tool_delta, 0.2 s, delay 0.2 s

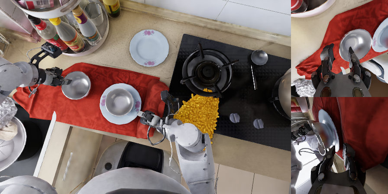R -18 780 53, -69 62 37, 54 79 -30, 23. L -332 744 196, 33 93 17, 85 -21 -48, 43. Camera 807, 0 99 16, 100 0 0

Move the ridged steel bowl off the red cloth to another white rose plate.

R501497508500500499499 L498499506500500500499
